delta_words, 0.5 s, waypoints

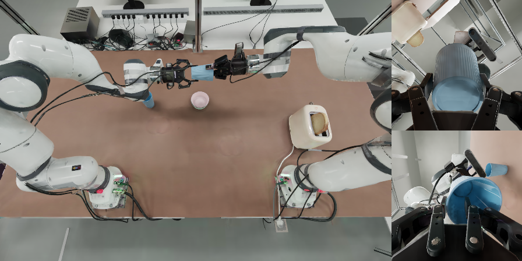R 55 588 527, -99 13 -3, 13 99 0, 30. L -1 616 537, 100 -4 2, -4 -63 78, 62. Camera 932, -1 94 35, 100 1 0

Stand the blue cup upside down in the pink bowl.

R right 5 up 5 away 7 cw 1 close 1 L down 5 near 1 tipnear 1 tipleft 1 close 40
